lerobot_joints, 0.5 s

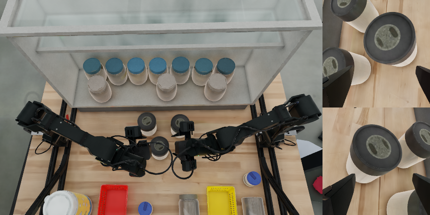R joints 16 92 53 -9 24 -5, -47 -50 129, 22 71 -67, 93 5 36, 64. L joints -22 101 74 -42 -34 -16, -60 69 140, 41 -47 -78, -91 -10 -41, 70. Camera -300 -21 1051, 41 3 -91, 1 -100 -2
{"right_j1.pos": 16.2, "right_j2.pos": 91.9, "right_j3.pos": 53.0, "right_j4.pos": -8.7, "right_j5.pos": 24.0, "right_j6.pos": -5.1, "right_grip.pos": 80, "left_j1.pos": -21.9, "left_j2.pos": 101.2, "left_j3.pos": 73.5, "left_j4.pos": -42.5, "left_j5.pos": -33.6, "left_j6.pos": -16.1, "left_grip.pos": 88}

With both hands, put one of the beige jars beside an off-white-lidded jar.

{"right_j1.pos": 16.2, "right_j2.pos": 91.9, "right_j3.pos": 53.0, "right_j4.pos": -8.7, "right_j5.pos": 24.0, "right_j6.pos": -5.1, "right_grip.pos": 79, "left_j1.pos": -21.1, "left_j2.pos": 101.7, "left_j3.pos": 72.1, "left_j4.pos": -40.0, "left_j5.pos": -32.6, "left_j6.pos": -14.3, "left_grip.pos": 87}
